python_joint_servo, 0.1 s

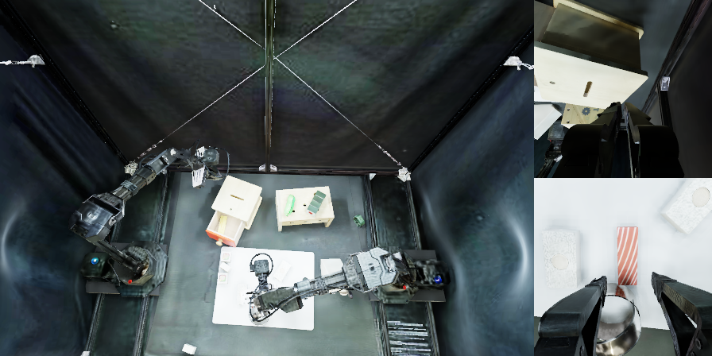R joints 15 29 -8 -13 70 102, -82 0 68, 21 3 -98, 14 -99 0, 43. L joints 65 2 19 -45 55 84, 321 181 168, 1 -67 -75, 100 4 -2, 0. Camera -206 -7 1256, 44 1 -90, 2 -100 1
right.servo_j([0.255, 0.500, -0.139, -0.232, 1.226, 1.778])
right.gripper.move(0.043)
left.servo_j([1.128, 0.041, 0.336, -0.789, 0.958, 1.465])
left.gripper.move(0.000)

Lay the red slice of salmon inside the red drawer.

right.servo_j([0.245, 0.528, -0.108, -0.239, 1.168, 1.790])
right.gripper.move(0.044)
